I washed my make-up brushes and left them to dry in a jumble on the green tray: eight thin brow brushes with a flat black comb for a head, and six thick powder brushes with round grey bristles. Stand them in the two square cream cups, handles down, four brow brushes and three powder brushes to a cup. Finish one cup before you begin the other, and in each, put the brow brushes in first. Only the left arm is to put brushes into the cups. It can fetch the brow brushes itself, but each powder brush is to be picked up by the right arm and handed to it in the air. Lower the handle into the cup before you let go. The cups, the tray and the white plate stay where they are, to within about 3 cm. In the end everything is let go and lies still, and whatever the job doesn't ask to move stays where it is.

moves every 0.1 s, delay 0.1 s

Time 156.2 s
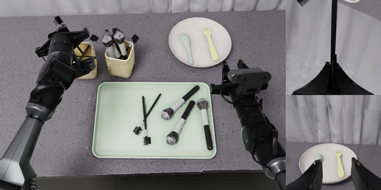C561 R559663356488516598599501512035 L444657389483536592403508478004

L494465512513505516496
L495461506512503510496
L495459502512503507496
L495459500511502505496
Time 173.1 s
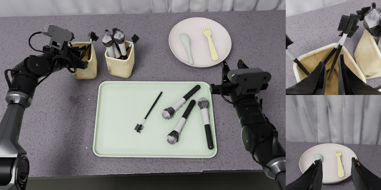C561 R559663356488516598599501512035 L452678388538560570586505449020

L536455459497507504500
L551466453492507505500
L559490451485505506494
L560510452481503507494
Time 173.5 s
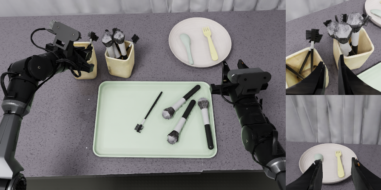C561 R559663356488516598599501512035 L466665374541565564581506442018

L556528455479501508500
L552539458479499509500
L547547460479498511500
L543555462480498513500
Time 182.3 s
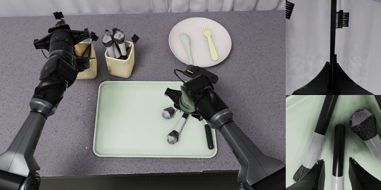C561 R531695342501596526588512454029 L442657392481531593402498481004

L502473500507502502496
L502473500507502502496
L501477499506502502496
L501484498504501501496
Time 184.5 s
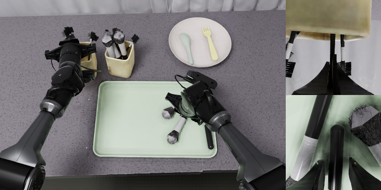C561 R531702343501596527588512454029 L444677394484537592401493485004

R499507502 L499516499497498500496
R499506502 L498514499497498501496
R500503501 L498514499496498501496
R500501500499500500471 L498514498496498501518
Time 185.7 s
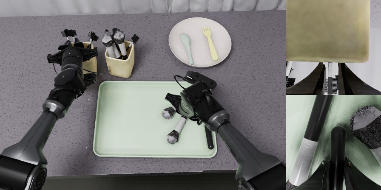C561 R531704343501596526588512454017 L444681393483540590402492484021

R500479499 L503493482
R500467498 L503487476
R497455498501504510490 L506477474501497487500
R495446498503508520490 L509471474500494474500
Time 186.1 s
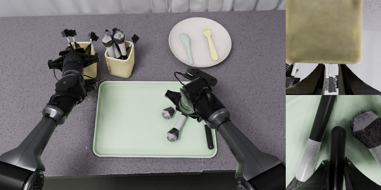C561 R531698344501597526587512452017 L446680387484540590401494485021

R488453499500513529490 L512472477498492464500
R481463501497515534490 L514478480497492460500
R473472502493517536490 L518482483495494459525
R468475502490517537490 L519485484495494459525
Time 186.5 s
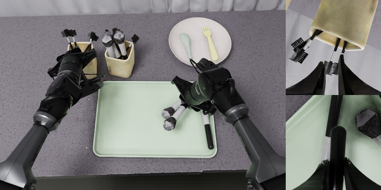C561 R529688346476594525570535438017 L450674379491551586410532472033

R463472505489517538490 L521486485493495458512
R460472506488516539490 L524487485493495458500
R458468506487515540490 L527487485492496457500
R456463507487515541490 L530487485492496457500
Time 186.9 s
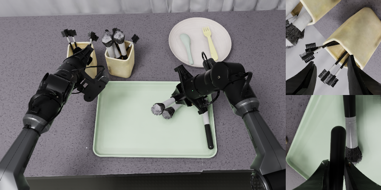C561 R521682349445581520537545419017 L459674371511564576437564456045

R455456509487515541490 L532485486491496457500
R454450509486515541490 L534485486489496457500
R453445506484513542490 L535484485487497457500
R452440504483512543490 L536483484487497457500
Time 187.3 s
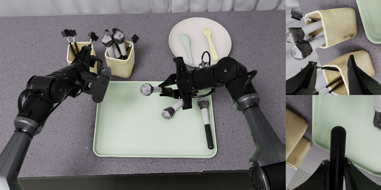C561 R512676353426564520509540409017 L469672364532567567464574443045

R457443500485509538490 L535479484486498457500
R462446497487506532490 L535478483484498457500
R470453494491502525490 L533477483482499456500
R476458492494500520490 L532475483481499456500
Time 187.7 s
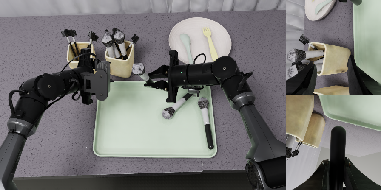C561 R503669356414546521490525404017 L480667356558560555494570429045

R483463492497499516490 L529472483480500455500
R487466492499499513490 L526468484480500455500
R489468493500499512490 L521465485479501454500
R489469493500499512490 L517463486479501454500
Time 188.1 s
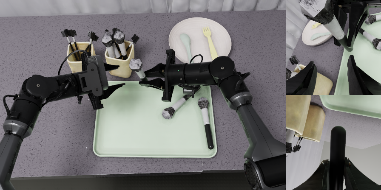C561 R502668356412543521488523403017 L487660350579543544519551416045

R489469492500498512490 L511465489481501459500
R489469492500498511490 L507468492484502465500
R491472492500498510490 L504473496489501473500
R494477494500499508490 L503478498492501479500
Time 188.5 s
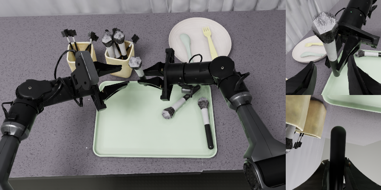C561 R501664356410538521486522403017 L489653347589524539531529410045

R496482495500499506490 L502482500494501484500
R497488496500499504490 L501484501495501486500
R498494497 L501485501496500487500
R500498498 L501486502497500488500
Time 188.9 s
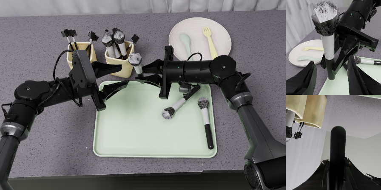C561 R500661355408534521486521403017 L489652347590522538532526409045

L501486502497500488500
L501487502497500490500
L501491502498500492500
L501494502498500494500
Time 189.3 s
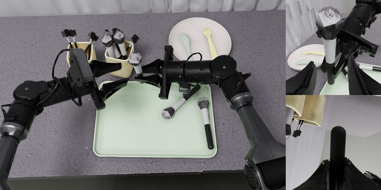C561 R500660354408534521486521403017 L489650347591517537533523409045

L501497502499500496500
hold
hold
hold
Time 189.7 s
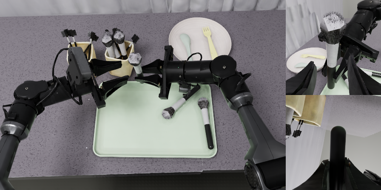C561 R500660354408534521486521403017 L489649348592514538535520408045

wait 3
R500499500 L511498504
L522496508499500499500
L527493510
L525491511
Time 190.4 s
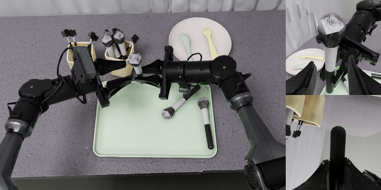C561 R500661354408534521486521403017 L496649349592514536533519408045

L517492510
L511493507
L506494505
L503494503
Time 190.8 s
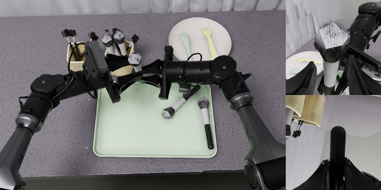C561 R500661354408534521486521403017 L499648351592514536533519407045

L502494502500498500460
L502494502501498500460
L502494502501498500469
L501494501501499501482
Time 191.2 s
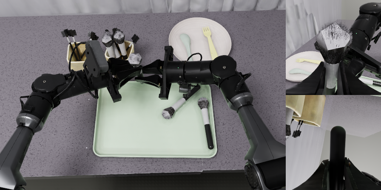C561 R500660354408534521486521403017 L499648351592513536533518407018

L501495501501499500482
L501496501501499500482
R499501500500500500520 L500497501
R499502500500499500520 L500497501
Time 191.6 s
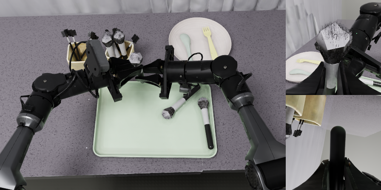C561 R500660354408534521485521403027 L500648352592514537534519408018

R498501499500499500515 L499497501
L500498499
hold
hold
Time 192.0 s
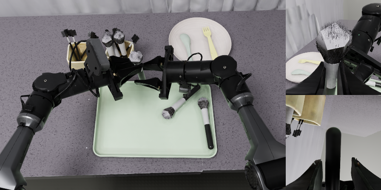C561 R500660354408534521486521403035 L500647352592514538535519408018

hold
R508501500
R515501499
R529500497500501499500 L481486498500497507490
R540499496 L462471497500494513490
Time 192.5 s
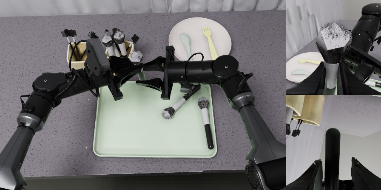C561 R503661354408534520487521403035 L499647352591515538535519408018

R540509496506500489500 L446470511496486518490
R535522498512498478500 L437476526493477519490
R529536500514495469500 L437490544490470514490
R528543502514493464500 L438498554490466509490
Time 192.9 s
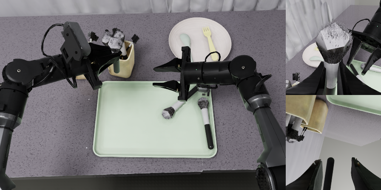C561 R513664353415547522493532406035 L482636356580534550545522413018

R529543505514492463500 L441503566491464503490
R529543507514492462500 L441506574493462499490
R531543511513491462500 L443508579497462495490
R534543514513491461500 L445508580500462493490
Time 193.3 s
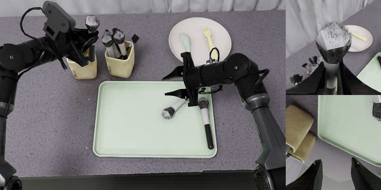C561 R520676352439576522523544413035 L466641378557545569574509433018

R537540517513491461500 L455505569503468493490
R539538517512491460500 L463501557506474493490
R539534518512490459500 L472494540509481496490
R540530519512490458500 L478487530510486498490
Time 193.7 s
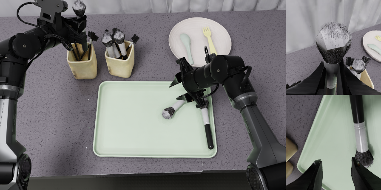C561 R525685354464590525546541421035 L458649392546546576586499449018

R536524518510491463500 L481481520511489501490
R532519517509492469500 L483478515512491502490
R527515514506495477500 L484477512512492503490
R523511512505496482500 L485477511512492503490
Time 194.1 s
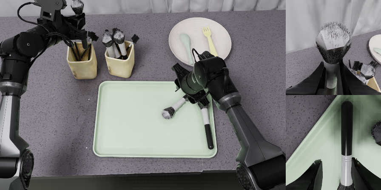C561 R529692356486595529564530429035 L457650395544545578588498452018

R519507511504498486500 L486477511512493503490
R517504510504499489500 L485478511512493503490
R517502509504499490500 L488479509510494502490
R517501508504500491500 L490481507509495501490
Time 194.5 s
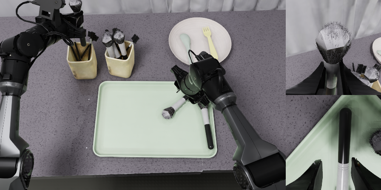C561 R530694357489595529566528430035 L455648397540543581589502455018

R517501508504500491500 L493484504507496501490
R517501508504500491500 L495487503505497500490
R515501508504500492500 L497493501503499500490
R512501507503500494500 L500497500
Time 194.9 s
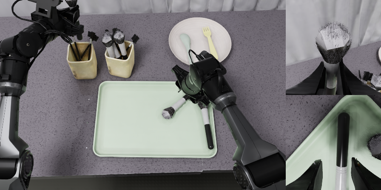C561 R532694357494595530568526431035 L454645398537539584590505457018

R508501505502500496500
R505501504
R503501503
R501500502
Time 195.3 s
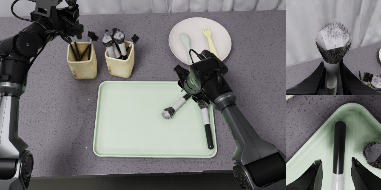C561 R534694358497595531568525431035 L454644397537539584590505458018

hold
hold
hold
hold
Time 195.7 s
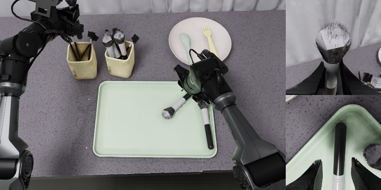C561 R534694358497595532569525432035 L454644397538538584590505457018

R501507501499500499500 L500514500
R501514503498500499500 L501528499
R501519503 L500541499
R501520504498500499500 L500548499
R501517503 L500547498499500501490
